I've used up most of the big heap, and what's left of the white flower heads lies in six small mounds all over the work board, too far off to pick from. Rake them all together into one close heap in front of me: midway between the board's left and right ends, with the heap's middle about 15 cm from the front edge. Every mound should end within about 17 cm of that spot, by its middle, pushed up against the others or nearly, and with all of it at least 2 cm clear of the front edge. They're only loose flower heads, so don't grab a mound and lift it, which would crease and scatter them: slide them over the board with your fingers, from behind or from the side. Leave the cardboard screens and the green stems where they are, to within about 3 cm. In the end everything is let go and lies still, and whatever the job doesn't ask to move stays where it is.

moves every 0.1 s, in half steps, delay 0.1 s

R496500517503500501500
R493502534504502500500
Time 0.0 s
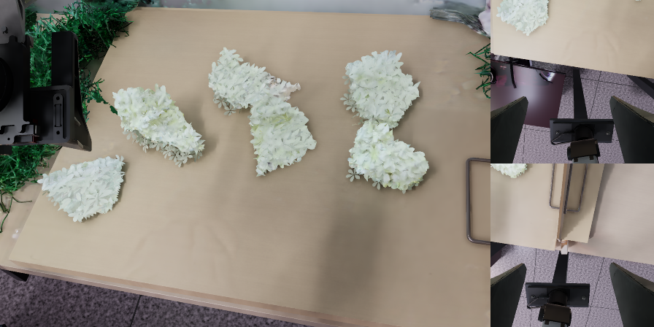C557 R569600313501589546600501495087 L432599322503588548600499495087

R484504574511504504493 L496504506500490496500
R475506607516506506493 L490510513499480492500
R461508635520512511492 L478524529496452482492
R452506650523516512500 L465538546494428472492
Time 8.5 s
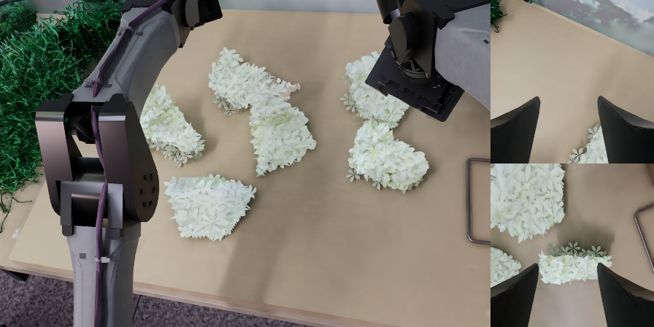C557 R536643360524583551579513440061 L451644422482551584597497523061

L499504498
L499504498
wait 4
R509510505496500500500
R516518511492502501500
R533536521485504505500
R546552536481506506500
R552564539479508507500
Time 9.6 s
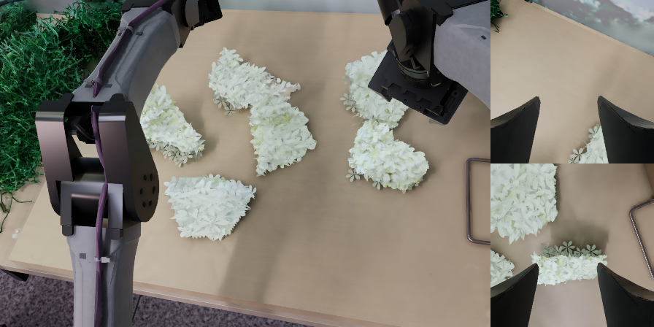C557 R539646359525586545578509438061 L451644422482551584597497523061

R543568534479504507500
R524562525482500508500
R514556522485498506500
R507548517489498505500
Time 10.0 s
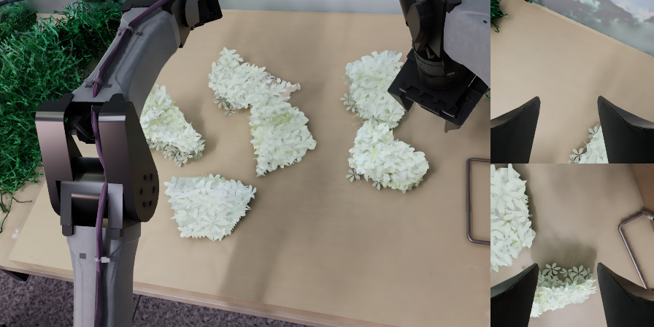C557 R546658362526591531574501433061 L451644422482551584597497523061

R503542516491496504500
R501532513493496505500
R501526513495498504500
R486518504
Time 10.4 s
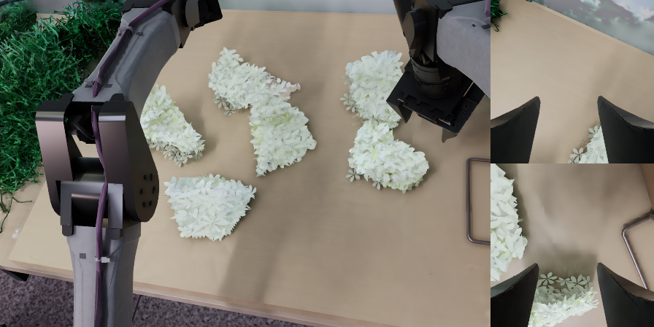C557 R546664362526593527575498434061 L451645422482551584597497523061

R471516498
R444522483500504504500
R421530469500506504500
R405526458499508503500 L489506505
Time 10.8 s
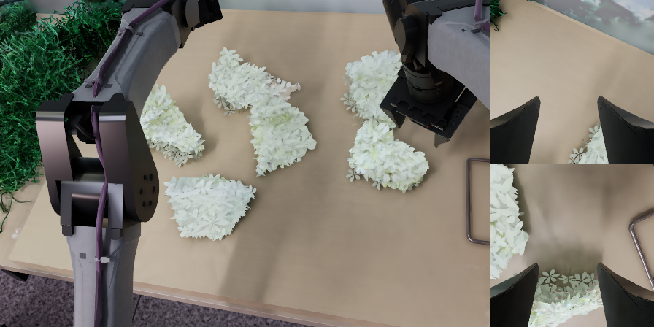C557 R539667359525594524575497434061 L451645422482551584597497523061

R404510459503512503500 L481512511500498500500
R408496459505514502500 L463532520498496501500
R411490456505516502500 L446552530496494502500
R410482459507516501500 L436564534494494501500
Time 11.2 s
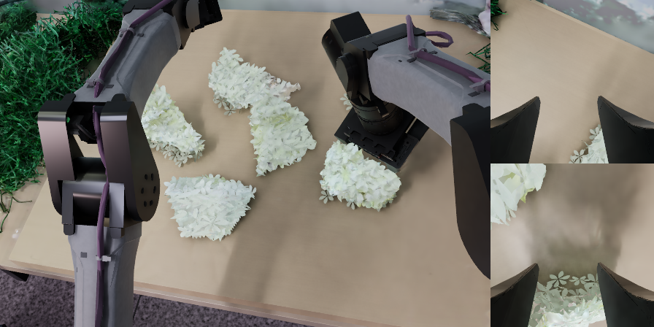C557 R522671351526594522574496432061 L449649423480553583597497525061

R411480460508518503500 L439562531496494500500
R409482461508518503500 L460546524498498501500
R409480466511518504500 L480536520500502500500
R411480476511518504500 L495524518500504500500
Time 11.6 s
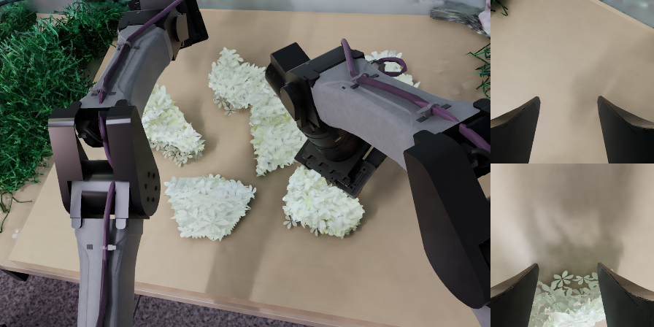C557 R507671341528594520570494429061 L441662425476557578596500529061

R414480483511516504500 L497522514
R430486495511514504500 L497516512
R449502498508512503500 L498512510500504500500
R478494510508512503500 L510518498
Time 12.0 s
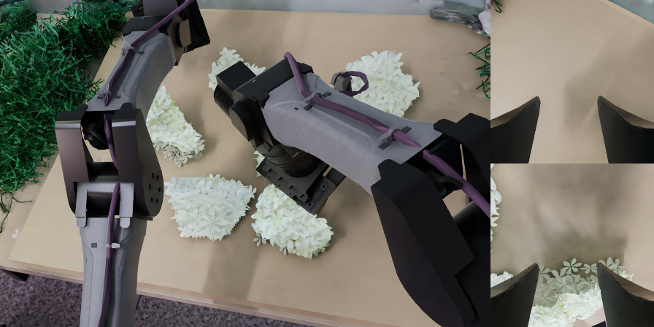C557 R495667337527594522568498426061 L441664426476557578596499529061

R497474519509510507500 L525516493
R514450553517508514500 L544516481
R524426581524506525500 L563512468
R545410618531504532500 L577488456506502499500
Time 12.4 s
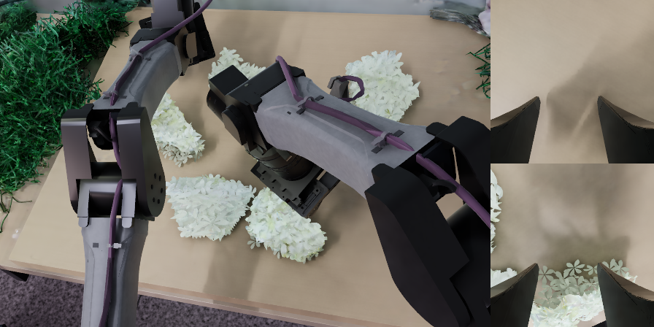C557 R495666338526594523565501424061 L443672423476560576596501529061

R500500500500500500500 L500500500500500500500
R500500500500500500500 L500500500500500500500
R481510491 L495496518506502499500
R496508511 L490504511
